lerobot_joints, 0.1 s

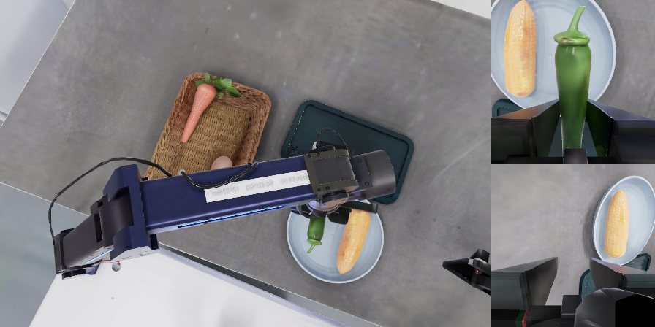R joints -30 95 69 -79 -27 -36, 237 -347 116, -1 52 -86, -2 86 52, 34. L joints -56 128 117 -71 3 -65, 252 -93 107, 1 -15 -99, -15 98 -15, 23. Camera 127 0 776, 22 10 -97, 37 -93 -1
{"right_j1.pos": -30.4, "right_j2.pos": 94.6, "right_j3.pos": 69.0, "right_j4.pos": -79.5, "right_j5.pos": -27.4, "right_j6.pos": -35.7, "right_grip.pos": 39, "left_j1.pos": -55.8, "left_j2.pos": 127.5, "left_j3.pos": 117.3, "left_j4.pos": -71.2, "left_j5.pos": 2.6, "left_j6.pos": -65.0, "left_grip.pos": 26}

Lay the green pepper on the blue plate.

{"right_j1.pos": -30.4, "right_j2.pos": 94.6, "right_j3.pos": 69.0, "right_j4.pos": -79.5, "right_j5.pos": -27.4, "right_j6.pos": -35.7, "right_grip.pos": 39, "left_j1.pos": -57.7, "left_j2.pos": 129.6, "left_j3.pos": 119.9, "left_j4.pos": -71.3, "left_j5.pos": 3.0, "left_j6.pos": -65.7, "left_grip.pos": 19}
